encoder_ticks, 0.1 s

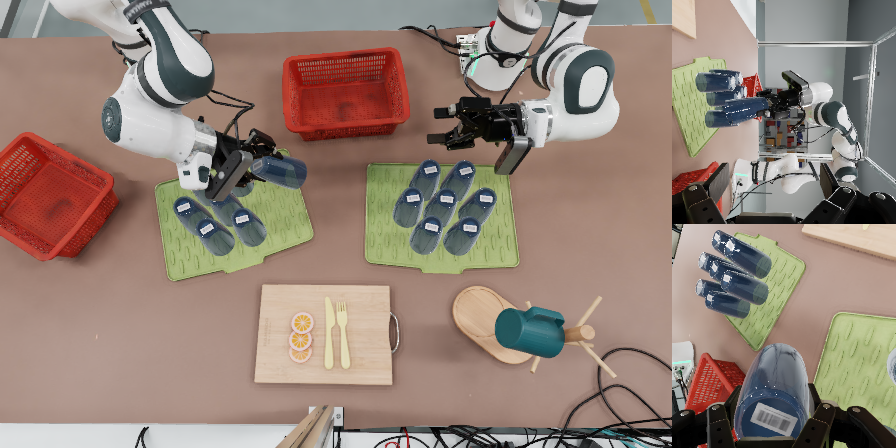R joints 25 8 6 -122 49 130 -34, 441 -112 227, -18 59 -79, 49 -64 -59, 67. L joints -12 -5 7 -147 -92 96 52, 412 232 334, 2 -100 -4, 1 -4 100, 90. Camera 891 64 1040, -35 -3 -93, 0 100 -3
2336,2137,2113,659,2607,3522,1658,67,1917,1986,2127,372,1001,3140,2636,90

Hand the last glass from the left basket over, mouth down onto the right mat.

2364,2119,2106,652,2413,3538,1766,26,1916,1991,2126,375,999,3140,2636,90
